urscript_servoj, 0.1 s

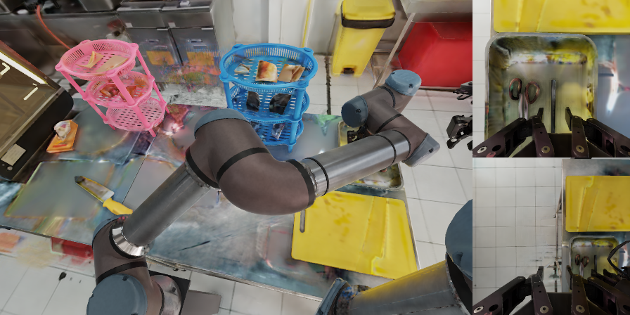R joints 59 -80 96 -105 -90 -30, 536 -475 210, 0 0 -100, 2 100 0, 44. L joints 37 -32 44 -102 -90 -51, 613 -287 34, 0 0 -100, 2 100 0, 44. Camera 75 -4 752, 51 20 -83, 21 -97 -11
servoj([1.0265, -1.4009, 1.6747, -1.8313, -1.5736, -0.5175]) # right
rq_move(126) # right
servoj([0.6485, -0.5544, 0.7766, -1.7828, -1.5759, -0.8954]) # left
rq_move(127) # left

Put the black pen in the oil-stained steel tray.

servoj([0.6433, -0.6395, 0.7814, -1.7055, -1.5760, -0.9008]) # left
rq_move(128) # left
